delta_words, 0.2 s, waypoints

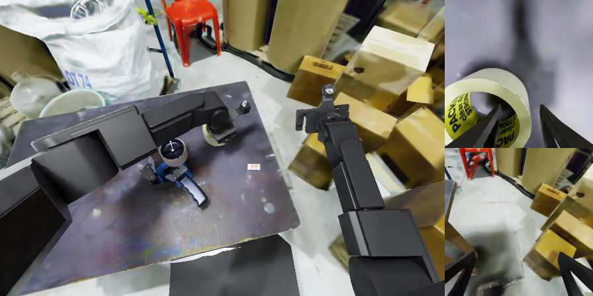R 288 513 408, 6 54 84, 99 -15 2, 99. L -7 571 356, 15 98 9, 47 1 -88, 45. Base. Camera 613, -2 88 47, 100 2 0

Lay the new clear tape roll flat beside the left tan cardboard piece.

R away 1 tipaway 0 L down 4 near 2 tipaway 0 close 45 B500500500
